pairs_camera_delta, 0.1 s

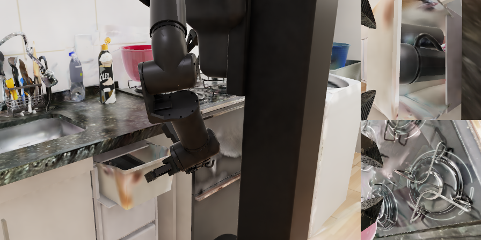R 47 -248 1574, -24 71 66, -91 7 -41, 52. L -86 196 1230, -55 42 72, 71 -22 67, 95. Camera 668, 0 -95 -31

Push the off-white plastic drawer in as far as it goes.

R: position x=+0 y=+0 z=+0 rotation rx=+0.1 ry=+0.0 rz=-0.1 grip=-1 | L: position x=-27 y=-7 z=+26 rotation rx=+4.4 ry=-1.5 rz=+3.9 grip=-1
